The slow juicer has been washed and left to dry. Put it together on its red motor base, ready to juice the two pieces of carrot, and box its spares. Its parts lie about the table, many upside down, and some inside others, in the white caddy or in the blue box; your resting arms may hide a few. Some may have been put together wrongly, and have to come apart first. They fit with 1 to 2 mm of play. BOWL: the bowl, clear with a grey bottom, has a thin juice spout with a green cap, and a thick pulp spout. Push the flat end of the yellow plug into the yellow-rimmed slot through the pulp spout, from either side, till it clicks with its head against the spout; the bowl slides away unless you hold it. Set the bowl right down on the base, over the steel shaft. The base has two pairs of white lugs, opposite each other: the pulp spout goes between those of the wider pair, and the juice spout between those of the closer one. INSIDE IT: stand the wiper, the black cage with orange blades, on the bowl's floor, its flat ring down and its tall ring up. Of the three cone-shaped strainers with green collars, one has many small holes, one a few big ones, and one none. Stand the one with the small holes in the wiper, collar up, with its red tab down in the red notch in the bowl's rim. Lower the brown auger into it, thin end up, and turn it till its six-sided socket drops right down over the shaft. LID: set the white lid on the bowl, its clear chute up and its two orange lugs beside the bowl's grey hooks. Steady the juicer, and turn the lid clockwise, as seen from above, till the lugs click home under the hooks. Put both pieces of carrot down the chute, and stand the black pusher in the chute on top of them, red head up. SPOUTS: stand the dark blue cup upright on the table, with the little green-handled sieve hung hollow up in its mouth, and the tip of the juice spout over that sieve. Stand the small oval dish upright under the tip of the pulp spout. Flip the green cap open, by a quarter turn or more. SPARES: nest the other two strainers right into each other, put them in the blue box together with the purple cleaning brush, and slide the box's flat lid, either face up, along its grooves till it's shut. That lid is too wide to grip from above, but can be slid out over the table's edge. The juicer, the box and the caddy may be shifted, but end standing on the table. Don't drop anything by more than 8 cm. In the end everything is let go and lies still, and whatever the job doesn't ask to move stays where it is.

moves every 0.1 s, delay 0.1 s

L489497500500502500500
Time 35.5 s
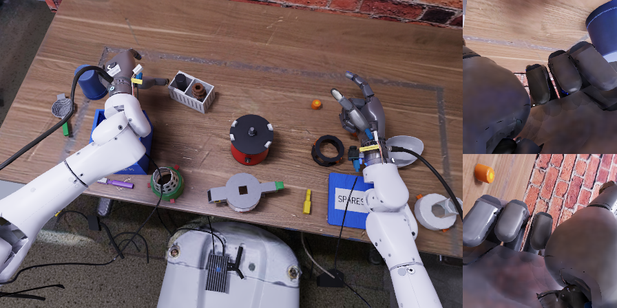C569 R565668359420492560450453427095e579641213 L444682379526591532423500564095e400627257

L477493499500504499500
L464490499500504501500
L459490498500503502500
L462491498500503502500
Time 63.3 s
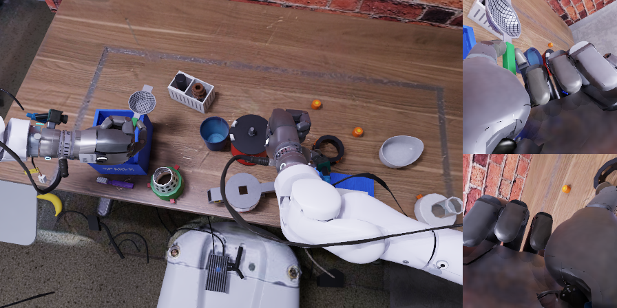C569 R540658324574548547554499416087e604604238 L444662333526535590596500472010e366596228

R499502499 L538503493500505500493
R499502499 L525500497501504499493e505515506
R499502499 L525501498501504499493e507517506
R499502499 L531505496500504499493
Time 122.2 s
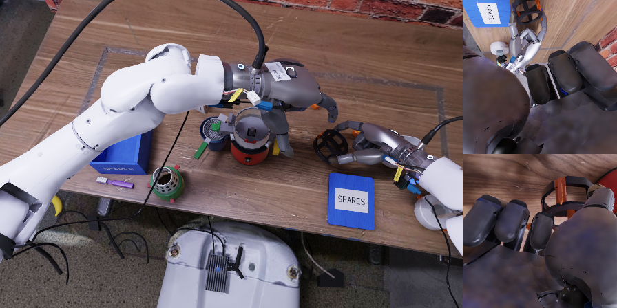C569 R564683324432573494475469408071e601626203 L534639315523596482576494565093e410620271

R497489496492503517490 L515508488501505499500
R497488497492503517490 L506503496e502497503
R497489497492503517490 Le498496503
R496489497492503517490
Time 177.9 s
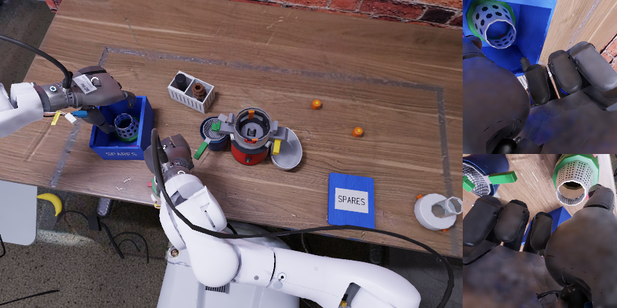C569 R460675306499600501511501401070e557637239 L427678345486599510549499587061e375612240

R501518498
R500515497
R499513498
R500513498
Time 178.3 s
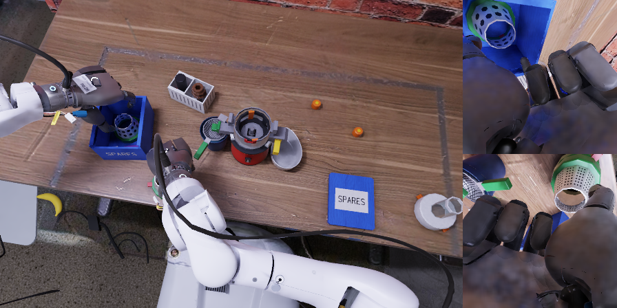C569 R460681306499600501510501400070e557638237 L427678345486599510549498587061e375612240

R500512498
R500510499
R500509498
R500509498
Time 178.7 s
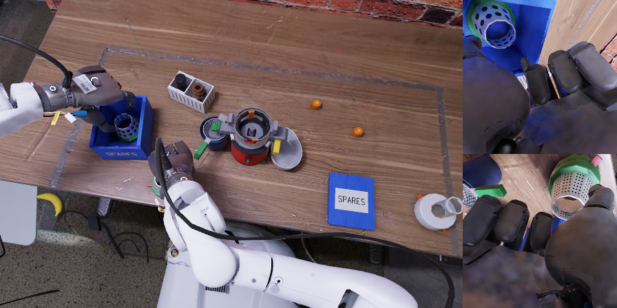C569 R460685306499600501510501400070e557639236 L427678345486599510549498587061e375612240

R500509498
R500507498
R500504499499500499460
R500502499499500499460
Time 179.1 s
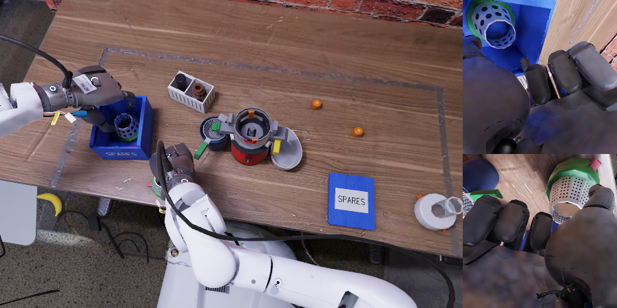C569 R461687306500600500510500400060e557640235 L427678345486599510549498587061e375612240

R499500499500500500460
R500501499500500500460
R500501499500500500460
hold
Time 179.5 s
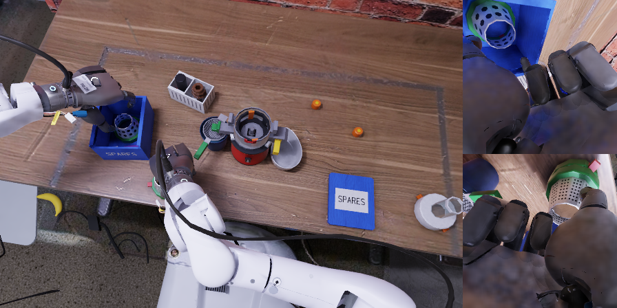C569 R460687306500600500510500400049e556640235 L427678345486599510549498587061e375612240

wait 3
R500488499 L501498499497499497500
R500475499 L502497498495498493500
R498462503 L506492496493498488500
R498458505 L509489493491497486500
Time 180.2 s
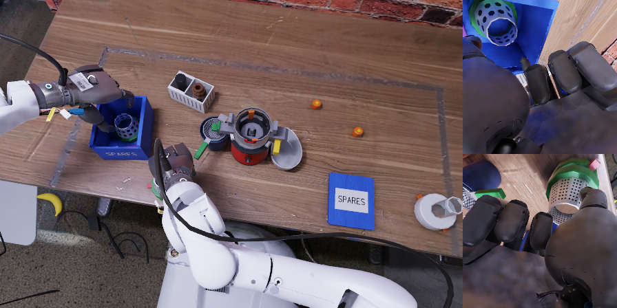C569 R461683304501600498510498400049e557639237 L428677344493600504547499588061e376611241

R498469505 L505492496494498491500
R501470509504500506490 L507491494494498491500
R504467512506499510490 L513486489492498486500
R505475510505499507490e517496501 L508491493495499491500
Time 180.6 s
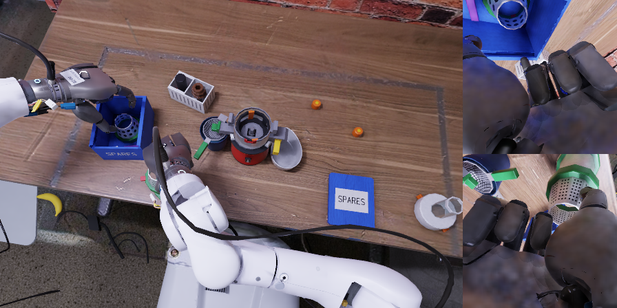C569 R461670306496600501510502401049e559637239 L431672341511599494544501590061e376612242

R508478512505499508490e521496498 L507494493495498492500
R510473517507498512490 L513489489492498488500
R512473518507500510490 L510492489493498490500
R515474517507500511490 L510493488493498490508
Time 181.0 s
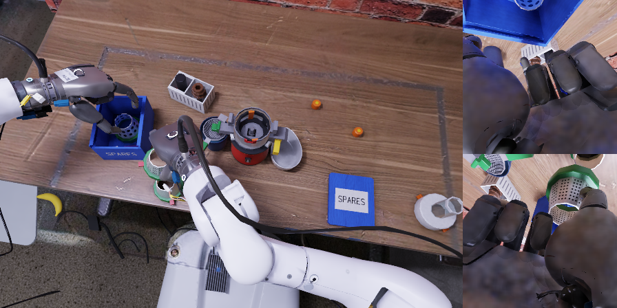C569 R464661311482598509512511401049e568636237 L435668338525596486542503591061e377613241

R516472518509498514490 L514490485491497487508
R516480515507500510490 L510494489494498491500
R517481513506500510490 L512496486493498490505
R517477512508498514490 L517490483491497486500
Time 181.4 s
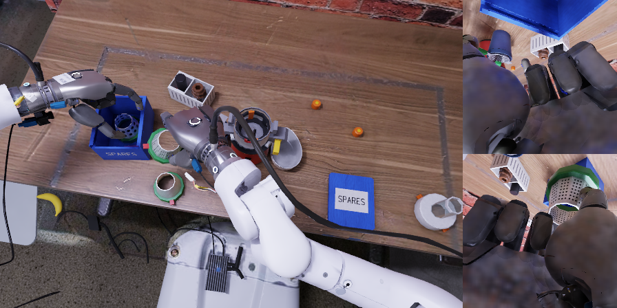C569 R468653316466593517511522403049e578636230 L439664334541589478539505592069e376614239

R525477514510499516490 L519492480490497485506e498503488
R525481511510499516490 L519493479489498484500
R525487505510499515490 L519495478489498485506
R525490503510499515490 L519496478489497485500
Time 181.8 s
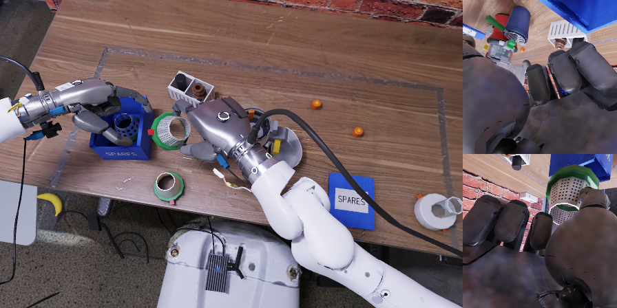C569 R475644319445579527508537408049e588634220 L446658327560573469536510593076e376615234

R524496498509498515490 L520497477489497484506
R523499495509498515490 L520497478489497484505
R522504491508498515490 L521498478489497484506
R521506487508498515490 L522499478489497483500
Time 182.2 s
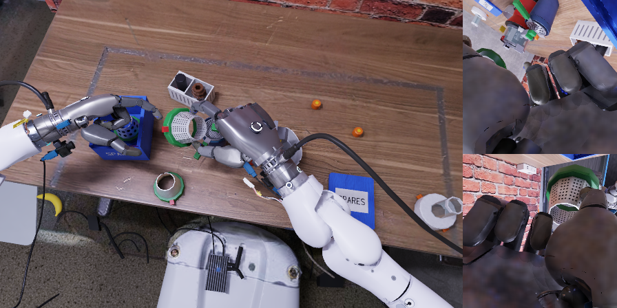C569 R483641317427559535501551414049e595632210 L454655320576553463534515593083e377619228

R519511483508498515490 L522501478489497483506
R518513481508498515490 L522502479489497484505
R515518477508498515490 L522502479489497484505
R513519475508498516490 L522502479489497483500
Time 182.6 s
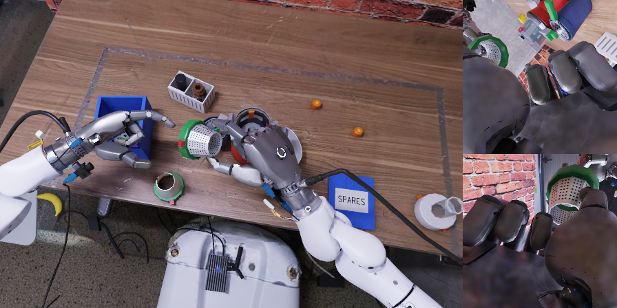C569 R491643310415536539491561422049e595633205 L462654313588528461534521592090e380625221

R510521476507498515490 L520503481490497484500
R507519480506498512490 L518504484492498486500
R504514485504498509490e475517496 L515502488494498489500
R503507492503499507490e475516496 L513502490494498490500
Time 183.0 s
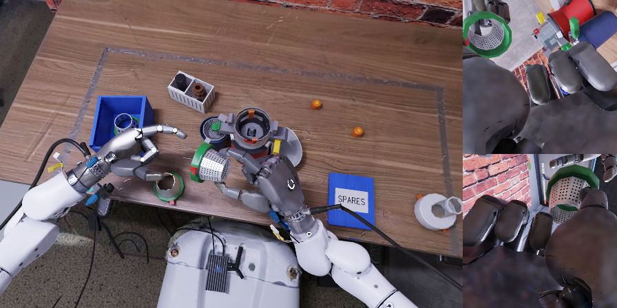C569 R494650299409515538481567428049e588638205 L468655306593505463535525590092e385631215

R506504498503501507490 L512501491494498490500
R505502500503501505490 L512501491495499491500
R503501501502501504490 L510501493496499493500
R504500502501501503490e476511492 L506500495497499495500
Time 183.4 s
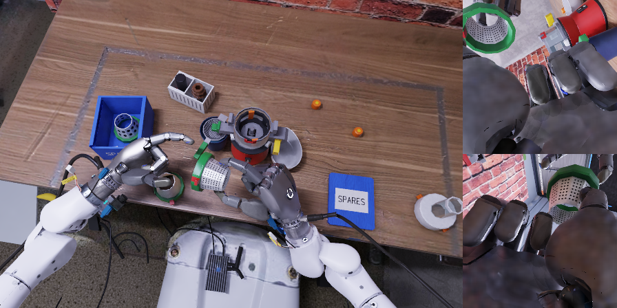C569 R494652296407506536477568430049e578644203 L473656303593490465536528589092e390635211

R505499504e483507494 L506500496497499496500
R505498504 L507499496497499495500
R503498503 L508499496497499494500
R501499501 L508499496497499494500
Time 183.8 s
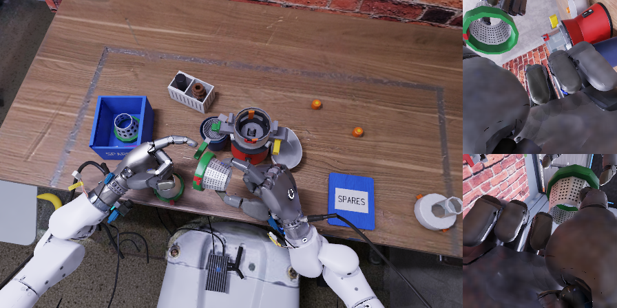C569 R495652297407504537475568431049e573646201 L475656302593484467536529588092e391636210

Re489504497 L505499497498500497500
Re489504497 L503499498
R503499503 L501499499
hold
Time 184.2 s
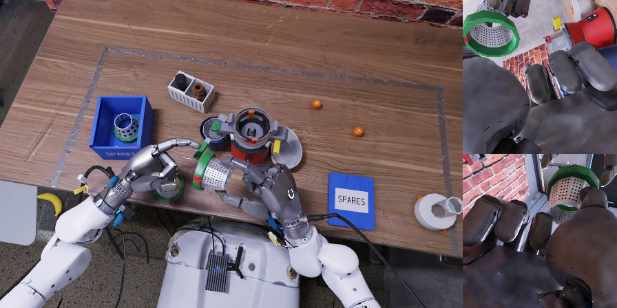C569 R496652297408504538475568431049e571647200 L476656302593480468537530588092e393637209

hold
hold
hold
hold
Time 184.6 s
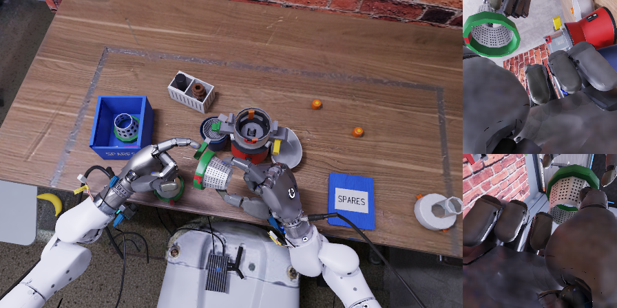C569 R496652297407504538475568431049e570647200 L476656302593480468537530588092e393637209

hold
hold
hold
L508496497501499499500
L514493494501499498500
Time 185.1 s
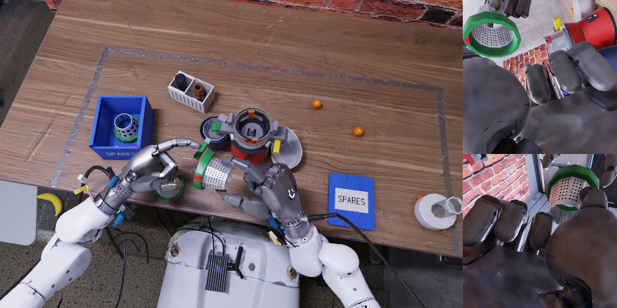C569 R495652297407504538475568431049e570647200 L477656301593480468537530588092e393637209

L513494494
L510497496
L510498497
L510498497
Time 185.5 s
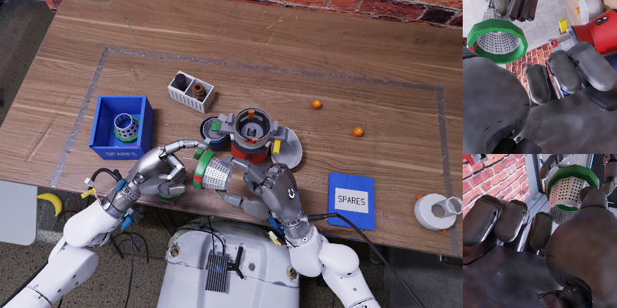C569 R495652297407504538475568431049e570647200 L481654299592478469537528589092e394638207

L509498497
L507499498
L507499498
L507499498
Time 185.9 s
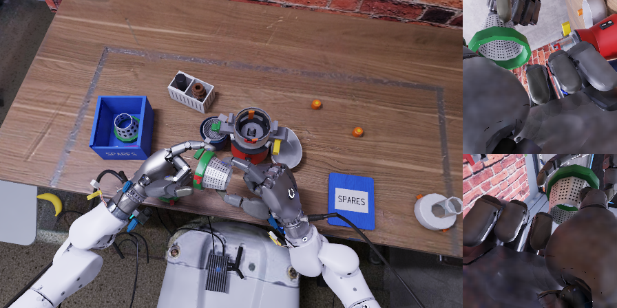C569 R495652297407504538475568431049e570647200 L484653298592478468537528588092e395638206

L507499498
L504500499500500500460
L502501500500500500460
L501501500500500500460
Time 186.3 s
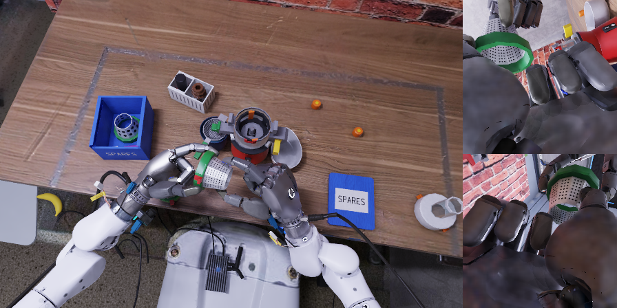C569 R495652297407504538475568431049e570647200 L486652298592478468537528588076e395638206

L500501500500500500460
L500500500500500500460
hold
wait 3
R500499499500500500527
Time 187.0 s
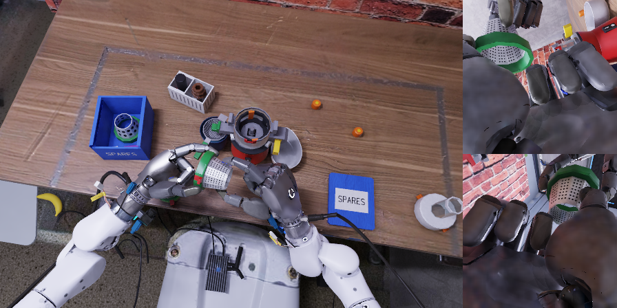C569 R495652297407504538475568431049e570647200 L486652298592478469537528588076e395638206

R500499499500500500527
R500499500501500500519
hold
hold
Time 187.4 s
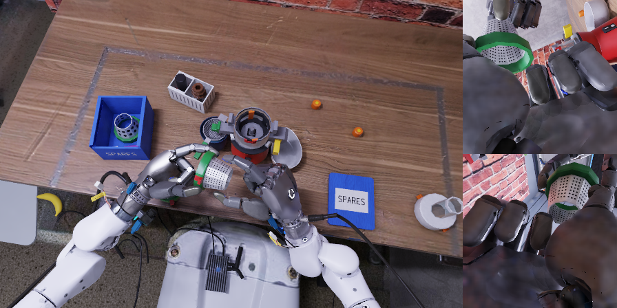C569 R495652297407504538475568431069e570647200 L486653298592478468537528588076e395638206

hold
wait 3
R511500496
R521500491
R527500489
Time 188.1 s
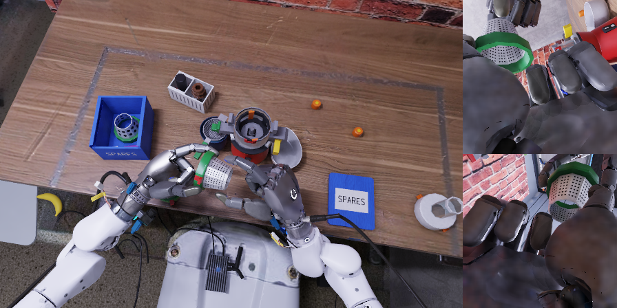C569 R498652296407504537475568431069e571647199 L486653298592478468537528588076e395638206

R527499489e502499485
R516499494e493503488 L501500502503501503490
R509500500 L502500503506502507490
R503500501 L502497508509504511490
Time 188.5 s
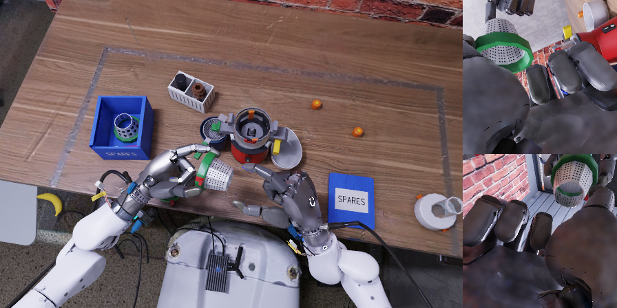C569 R505651293407504537475568431069e572646195 L487653297593481467537527589076e395638207

L504495511511505514490
Re490503497 L505493515513505515490
Re488504496 L506492517513505514490
R503500501 L508492519513505514490
